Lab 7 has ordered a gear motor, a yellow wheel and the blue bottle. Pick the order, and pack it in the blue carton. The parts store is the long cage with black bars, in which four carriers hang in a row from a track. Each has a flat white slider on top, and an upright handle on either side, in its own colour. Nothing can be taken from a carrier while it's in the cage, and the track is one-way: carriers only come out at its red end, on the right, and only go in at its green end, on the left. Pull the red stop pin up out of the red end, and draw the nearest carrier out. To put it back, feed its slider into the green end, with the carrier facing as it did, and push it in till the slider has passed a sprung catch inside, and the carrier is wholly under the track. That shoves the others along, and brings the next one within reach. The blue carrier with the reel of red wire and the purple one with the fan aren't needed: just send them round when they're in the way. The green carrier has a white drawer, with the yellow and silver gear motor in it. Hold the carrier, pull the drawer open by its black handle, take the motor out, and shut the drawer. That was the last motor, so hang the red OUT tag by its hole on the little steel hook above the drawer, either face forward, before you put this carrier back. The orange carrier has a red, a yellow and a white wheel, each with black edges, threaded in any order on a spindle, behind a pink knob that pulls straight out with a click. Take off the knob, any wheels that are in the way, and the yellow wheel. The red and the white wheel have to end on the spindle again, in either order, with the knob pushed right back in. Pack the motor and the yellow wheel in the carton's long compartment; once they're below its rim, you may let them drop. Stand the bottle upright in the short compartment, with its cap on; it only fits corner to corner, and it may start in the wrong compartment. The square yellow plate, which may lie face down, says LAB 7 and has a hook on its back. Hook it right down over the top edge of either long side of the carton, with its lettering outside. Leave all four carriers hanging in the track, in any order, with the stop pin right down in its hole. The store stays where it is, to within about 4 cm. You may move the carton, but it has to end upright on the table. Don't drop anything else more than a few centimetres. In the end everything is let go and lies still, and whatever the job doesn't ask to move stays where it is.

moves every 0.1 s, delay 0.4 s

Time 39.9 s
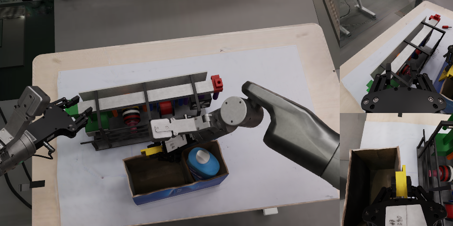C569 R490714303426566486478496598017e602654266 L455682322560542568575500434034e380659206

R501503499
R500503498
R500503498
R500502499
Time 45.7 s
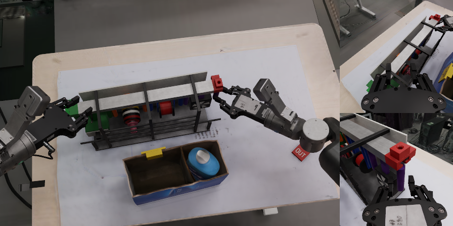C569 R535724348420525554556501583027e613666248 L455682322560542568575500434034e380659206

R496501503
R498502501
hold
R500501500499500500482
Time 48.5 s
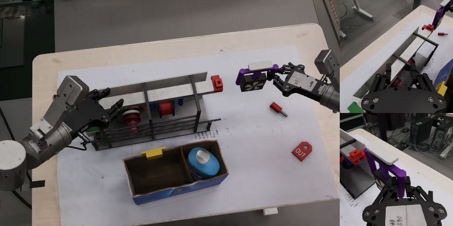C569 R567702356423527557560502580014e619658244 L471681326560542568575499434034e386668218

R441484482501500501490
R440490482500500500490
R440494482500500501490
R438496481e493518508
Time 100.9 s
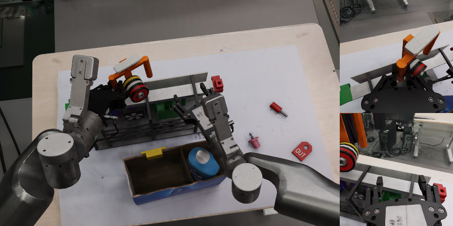C569 R507695335456523587589496546063e610664253 L472684336525553581597486480014e405683233

R484500496
R495500499e497506499
Re500504497
hold
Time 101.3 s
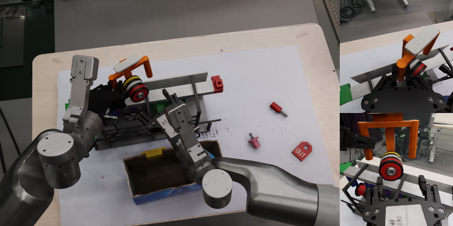C569 R489694330447520583584499554063e601671258 L472684336525553581597486480014e405683233

hold
hold
R496501506
R494502510
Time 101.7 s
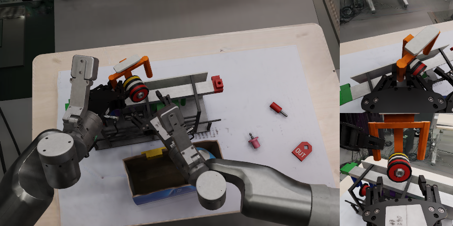C569 R487694329447520582584498554063e599673258 L472684336525553581597486480014e405683233

R494501510499500501500
R495500508
R498499506
R498500505501500500495
R497500506501501500494
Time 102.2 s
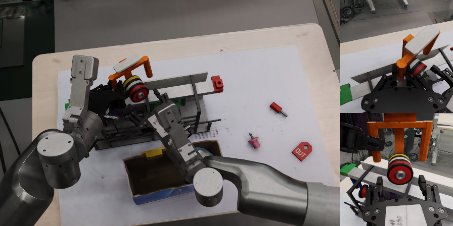C569 R485695332447520582584499555063e598673259 L472684336525553581597486480014e405683233

R496501507
R496501507
R498500504
R499499501
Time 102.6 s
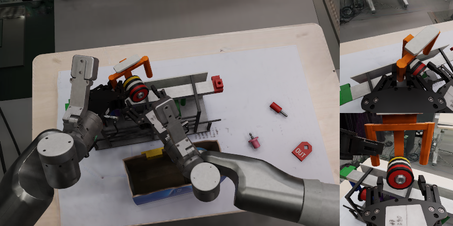C569 R484695334447520583584499554059e596674260 L472684336525553581597486480014e405683233

R500499501500500500460
R500499501500500500460
R500499501500500500460
R500499501500500501460
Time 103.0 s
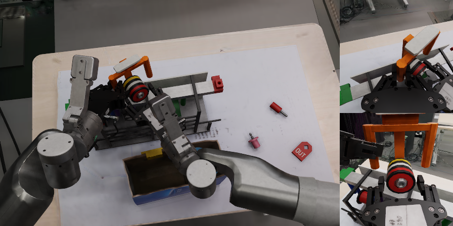C569 R483695335447520583584499554058e595674261 L472684336525553581597486480014e405683233

R500499501500500501460
hold
hold
hold
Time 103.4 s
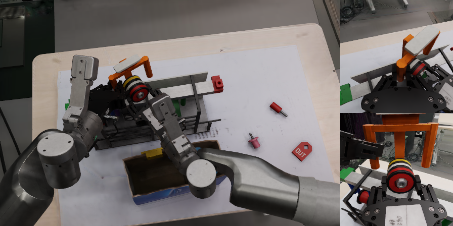C569 R483695335447519582584499554048e595674261 L472684336525553581597486480014e405683233

hold
R506497492
R510495484
R518495477499499498490
R525495475498498497490
R541501490492496491490
R552507505487493486490
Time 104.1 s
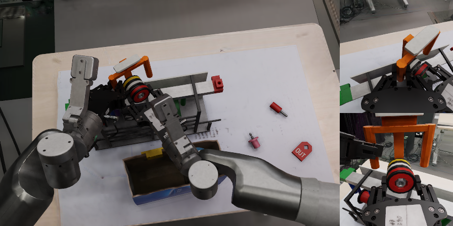C569 R485694333447519583584500554048e598672259 L472683336525553581597485480014e405683233

R561499519489494484490e535463476
R561499519488494484490e526470478
R562504516487494484490
R562508513487493483490
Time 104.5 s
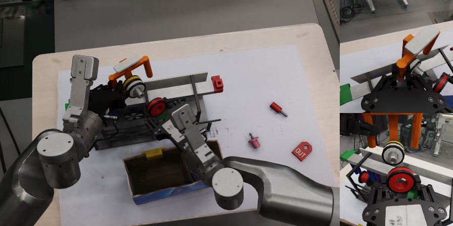C569 R500696328444536575579497561048e610664253 L472684336525553581597485480014e405683233

R559515505487493483490
R557520498487494484490
R551529488487494485490
R547532483488494485490
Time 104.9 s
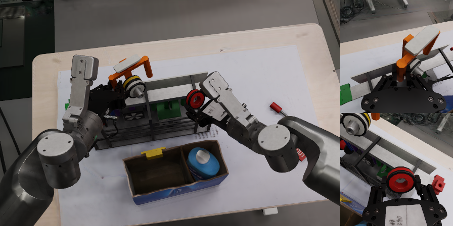C569 R523700333448563558569491572048e619652246 L472684336525553581597485480014e405683233

R542537475488494486490
R538538472488495487490
R535540468488495487490
R533540468489495488490
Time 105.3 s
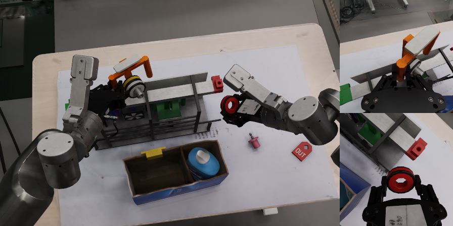C569 R544711329460583539558490581048e622647244 L472684336525553581597485480014e405683233

R532541466489495489490
R531541465489495489490
R530541464489495488490
R530541463489495488490
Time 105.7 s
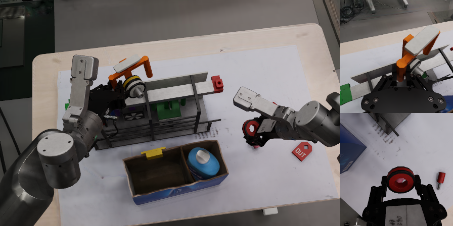C569 R559726318474594523550492587048e623645242 L472684336525553581597485480014e405683233

R523533470491495491490e499508499
R517525477493497494490e499508499
R508514488497499497490
R503505496
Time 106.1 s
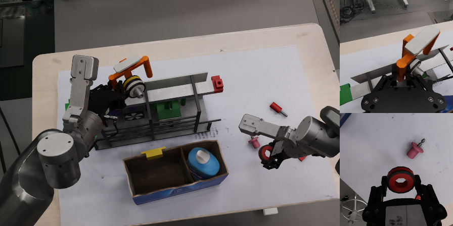C569 R572742305490599508542497591048e623646241 L472684336525553581597485480014e405683233

R501501499
R500501498
R500501498
R500501498
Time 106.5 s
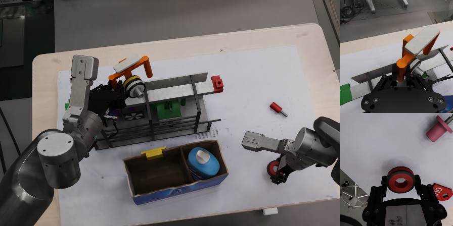C569 R577748300495600503539499592048e623648241 L472684336525553581597485480014e405683233

R500501498
R500501498
R500501498
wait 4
R500505500
R500508500
R500508500
R500507500
R499508500
R499508500
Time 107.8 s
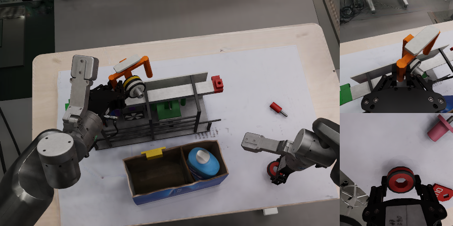C569 R577750299496600503539499592048e623648241 L472684336525553581597485480014e405683233

R499506500
R500503500
hold
R500500500500500501517
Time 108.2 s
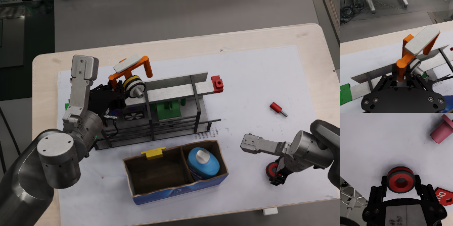C569 R577753299496600503539499592048e622649242 L472684336525553581597485480014e405683233

R500500500500500501517
R501500500499500500514
hold
hold
